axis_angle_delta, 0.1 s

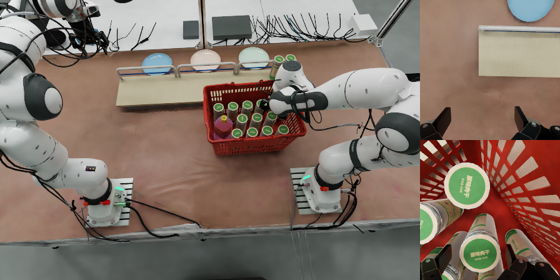R 310 -317 147, -2 1 -100, -59 -81 1, 79. L 549 496 398, -9 0 -100, 1 -100 0, 89. Camera -293 11 1165, 44 -1 -90, -6 -100 -2

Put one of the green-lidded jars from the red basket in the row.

right position: 0.1 -0.2 -1.4; rotation: -0.29 -0.95 0.14 0.9; gripper: 7.8
left position: 0.0 0.0 0.0
